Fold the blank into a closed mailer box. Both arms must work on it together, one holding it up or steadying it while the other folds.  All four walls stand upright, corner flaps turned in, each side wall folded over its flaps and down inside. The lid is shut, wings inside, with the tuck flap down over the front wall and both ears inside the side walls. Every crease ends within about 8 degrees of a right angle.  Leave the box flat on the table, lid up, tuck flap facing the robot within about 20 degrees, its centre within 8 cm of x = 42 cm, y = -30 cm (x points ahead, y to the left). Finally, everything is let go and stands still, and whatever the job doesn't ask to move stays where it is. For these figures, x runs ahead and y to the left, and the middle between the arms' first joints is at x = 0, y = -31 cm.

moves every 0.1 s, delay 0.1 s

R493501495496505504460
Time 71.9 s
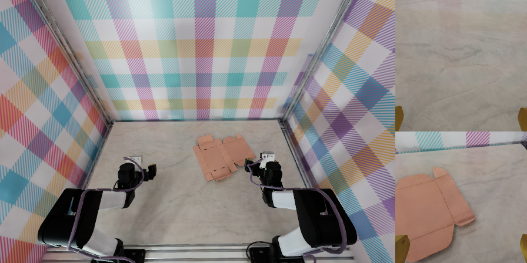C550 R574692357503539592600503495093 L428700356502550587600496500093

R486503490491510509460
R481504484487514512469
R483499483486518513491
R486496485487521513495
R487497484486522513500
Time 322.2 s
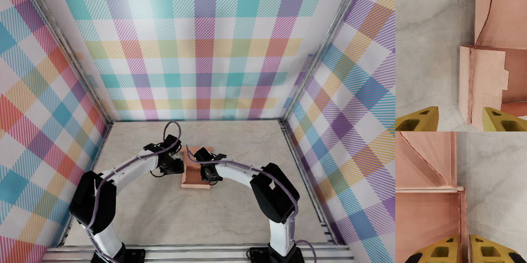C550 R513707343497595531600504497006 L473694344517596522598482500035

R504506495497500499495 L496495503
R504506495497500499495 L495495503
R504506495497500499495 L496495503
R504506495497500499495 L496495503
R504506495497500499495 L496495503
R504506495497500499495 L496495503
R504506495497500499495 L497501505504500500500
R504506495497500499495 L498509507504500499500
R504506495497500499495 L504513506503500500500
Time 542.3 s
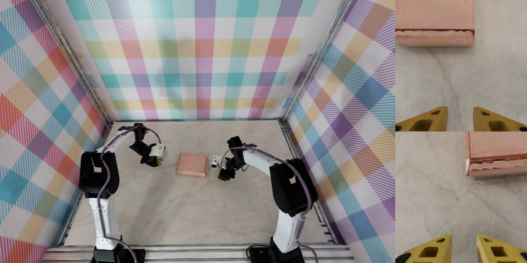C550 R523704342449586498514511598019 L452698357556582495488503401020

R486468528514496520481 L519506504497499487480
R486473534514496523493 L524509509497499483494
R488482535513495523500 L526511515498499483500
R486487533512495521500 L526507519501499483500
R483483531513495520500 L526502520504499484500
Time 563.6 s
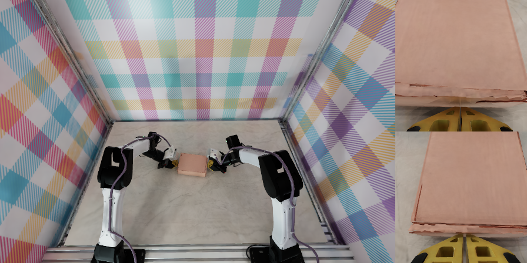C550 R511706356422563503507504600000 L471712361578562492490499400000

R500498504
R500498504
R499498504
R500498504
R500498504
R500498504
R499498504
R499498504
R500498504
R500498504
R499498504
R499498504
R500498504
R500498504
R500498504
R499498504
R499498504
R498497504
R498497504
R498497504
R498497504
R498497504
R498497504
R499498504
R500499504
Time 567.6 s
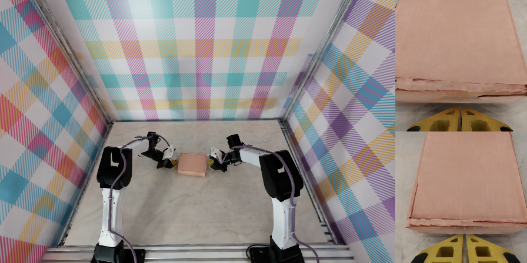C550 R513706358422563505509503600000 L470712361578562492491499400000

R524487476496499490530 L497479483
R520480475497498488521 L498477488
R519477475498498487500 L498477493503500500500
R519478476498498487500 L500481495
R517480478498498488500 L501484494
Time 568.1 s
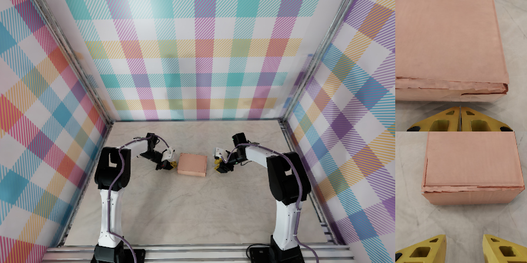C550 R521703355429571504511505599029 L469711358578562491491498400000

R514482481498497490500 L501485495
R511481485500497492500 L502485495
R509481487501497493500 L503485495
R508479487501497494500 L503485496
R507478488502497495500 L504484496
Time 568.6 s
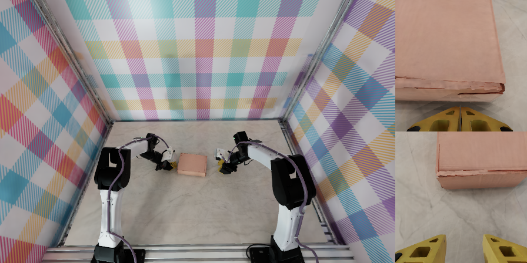C550 R525700351437578502511506599029 L469711357578562491491497400000

R505479489502497496500 L504484497503500500500
R503482491502497498500 L505484496503500500500
R500483493503497500500 L506484497503500500500
R500484494503497500500 L506484497503500500500
R500485493503497500500 L505483498504500500500
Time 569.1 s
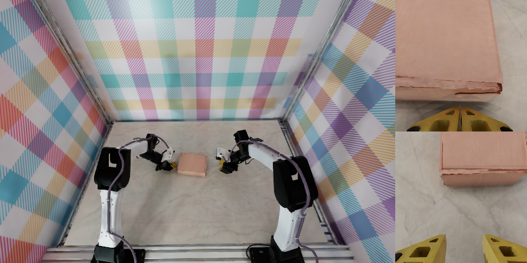C550 R525698351439579503511505599029 L469712357578562491491496400000

R500485493503497500500 L505483498504500500500
R500485493503497500500 L505483498504500500500
R500485493503497500500 L505484499504500500500
R500485493503497500500 L505484499504501500500
R501487493 L505484499504501500500
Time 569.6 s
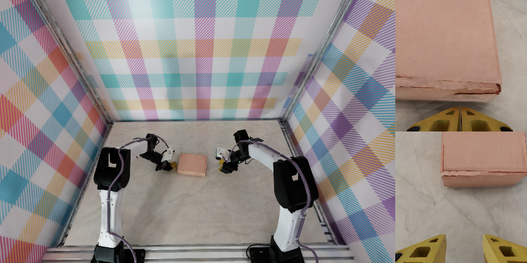C550 R525697351439579503509503600029 L469711357578562491492495400000

R501494494 L505484499504501500500
R502501495 L505484499504501500500
R502504496497500499500 L505484499504501500500
R501504496 L505484499504501500500
R501504497 L505486499504501500500
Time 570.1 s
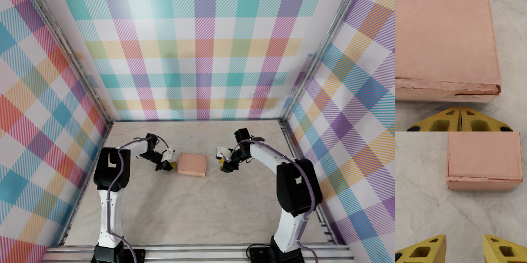C550 R525693350439579504508500600029 L469711357578562491492496400000

R501504498 L503491498
R501504498 L501498498
R501504498 L500504498
R501504498 L500504498
R501504498 L500504498
R501504498 L500504499
R501504498 L500503499
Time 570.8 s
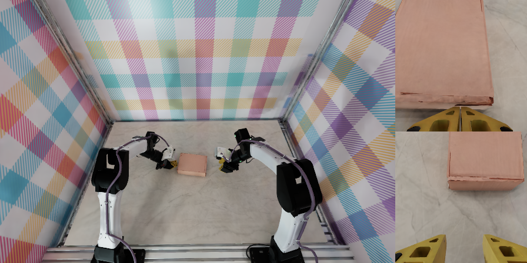C550 R525693350439579504508501600029 L471707357579561492491499400000

R501503499 L500503500
R501503499 L500503500
R501503499 L500503499
R500503500 L500503500
R500503500 L500503500
R500503500 L500503499
R500503500 L500503500
R500503500 L500503499
R500503500 L500503500
R500503500 L501503500
R500503500 L502503500
R500503500 L502503499
R500503500 L502503499
R500503500 L501503500
R500503500 L500503500
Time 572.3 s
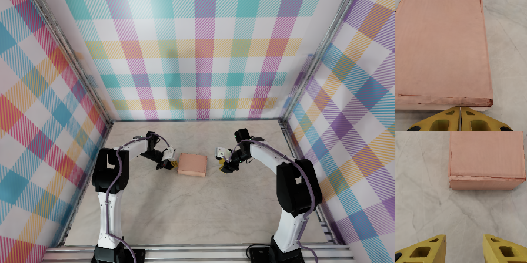C550 R525694349439579503508502600029 L471707357578561492491499400000

R500503500 L501503500
R500502500 L501503500
L500503500
L500503500
L500503500
L500503500
L500503500
L500503500
L500502500
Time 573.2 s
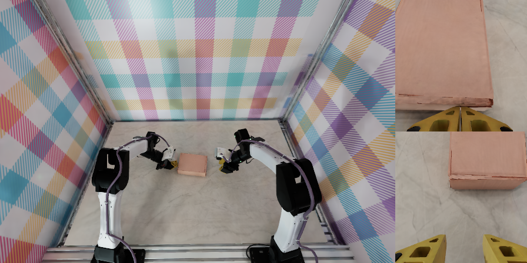C550 R525694349439579503508502600029 L471707357578561492491499400000

L500502500
hold
hold
R492504506503500506470
R484509512506499512470
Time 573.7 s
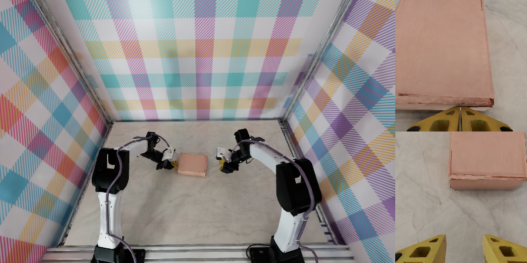C550 R525694349439579503508502600029 L471707357579561492491499400000

R480517511506499515487
R478522508504499516500
R477521506503499516500
R476517507504499517500
R478516504503499516500
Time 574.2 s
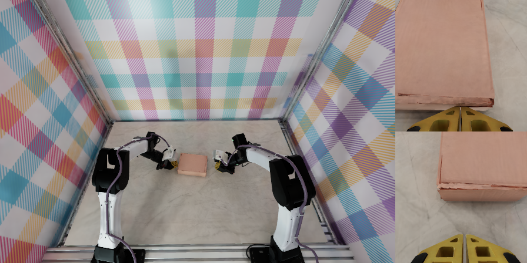C550 R520703352431572505507500600000 L471707357579561492491499400000

R481514502501500514500
R484512500500500512500
R488506500501500510500
R493503497499500507500
R497502495498500504500
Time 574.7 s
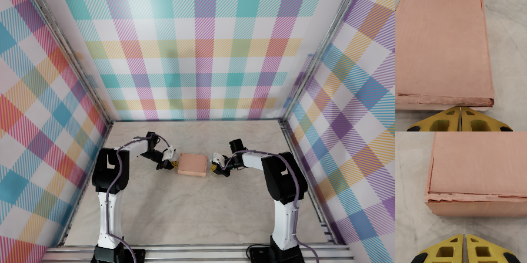C550 R516709353424565506508500600000 L471707357579561492491499400000

R496501495498500503500
R494502495498499503500
R492503495498499503500
R491503496499499503500
R491502498499500503500
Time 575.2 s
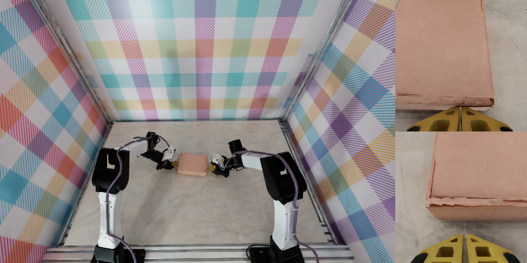C550 R515710352424565505508501600000 L471707357578562492491499400000

R491501500500500503500
R493500500500500503500
R495500500500500503500
R497499501501500503500
R498499502501500503500
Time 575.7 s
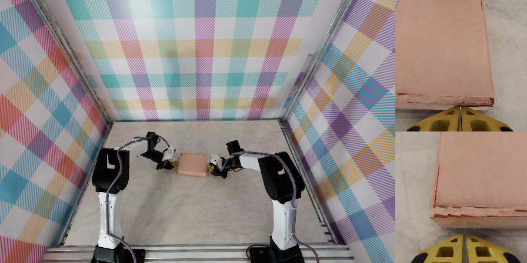C550 R513711351424565504507503600000 L471707357578562492491499400000

R498499501501500503500
R498499501501500503500
R498499501501500503500
R498499501
R498499501
R498499500
R498499500
R498499500
R498499500
R498499500
hold
R499500498
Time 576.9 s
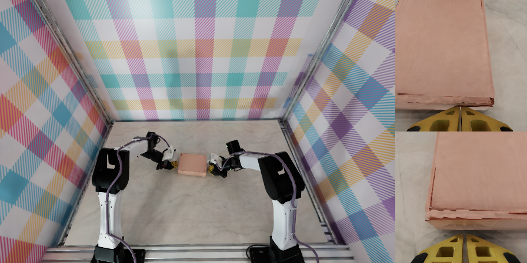C550 R512710352423564505508501600000 L471707357578562492491499400000

R499501497
R500501498
R500501498
R500501498
R501502498
R501502498
R501502498
R501501498
R501501498
R501501498
R501501498
R500501498 L501500500
R499501499
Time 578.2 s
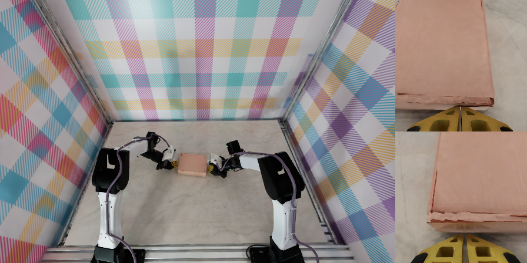C550 R512710352422562505508502600000 L471707357578562492491499400000

R498501500 L502500500
R497500500 L503500499
R497500500 L503500500
R497500500 L502500499
R497500500 L502499500
R498500500
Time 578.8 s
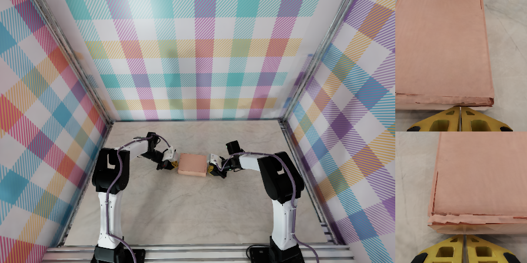C550 R512711352422562505508502600000 L471707356578562492491499400000

L502499500
L502499500
L502499500
L502499501
L501499501
L501499501
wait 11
L501498500
L502498501
L502498500
L502498500
L502498500
L502498500
L502498500
L502498500
L502498500
L502498499
L502498499
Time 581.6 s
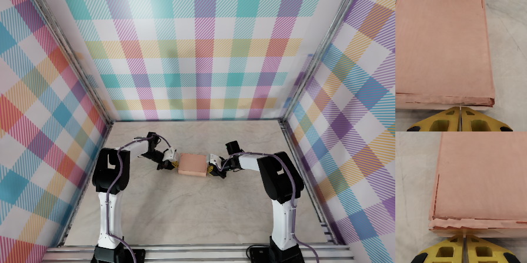C550 R511711352422562504508502600000 L472708357578562493491499400000

L501498499
L501499499
L501499499
hold
L501499499
L501499499
L501499499
hold
L501499499
L501499499
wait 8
L496498498499500499500
R500500499499500500500 L492497496498500499500
R506498498 L491492496
R512497496498500500500 L491488497
R519496494497500499500 L492484499
R523496491496500498500 L494481502500499499500
R526490490495500494530 L497482505
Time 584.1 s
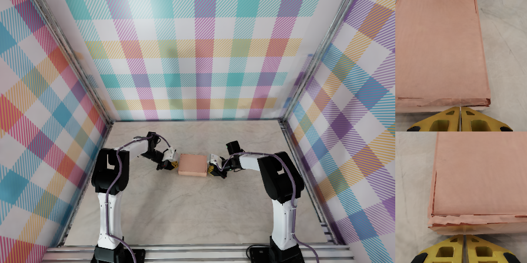C550 R513711352422563504508503600000 L472705355578561491490498401000

R525482489495499490530 L500485506502499500500
R522472490498498488521 L503490505
R522465495501498487500 L506495502
R523463497501499487500 L505497501
R522467497501499488500 L500498503499497501500
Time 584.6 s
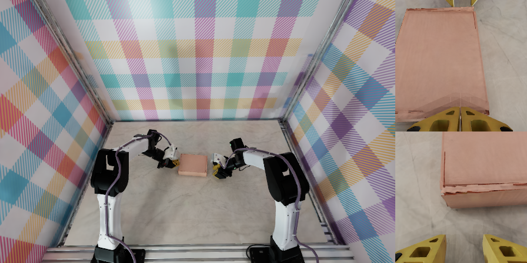C550 R519707350429571500509508599029 L474702355579561491489500401000

R520473495500499490500 L496499505500497501500
R517477494501499492500 L493500506500497501500
R514477497502499494500 L493501506500497501500
R512476500503499496500 L493501506500497501500
R510474502505499497500 L493501506500497501500
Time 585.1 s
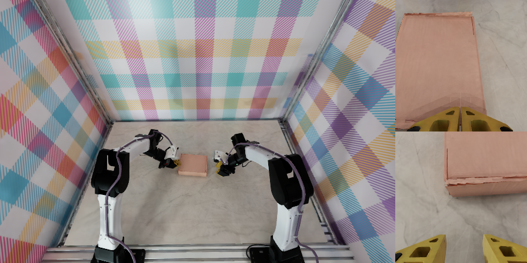C550 R522702350436577499509508599029 L475701355579561490489499401000

R510474502505499497500 L493501506500497501500
R510473502505499497500 L493501506500497501500
R509474503505499498500 L495501505
R509477501505499498500 L496500504
R508480499504499498500 L496500504
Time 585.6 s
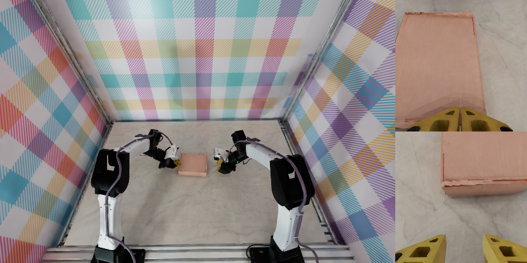C550 R523699351438579501508506599029 L476701355579561491490498401000

R508481499503499499500 L496501504
R507482499503499499500 L496501504
R507482500504499499500 L496501504
R507482499504499499500 L496500504
R507483499503499499500 L496501504
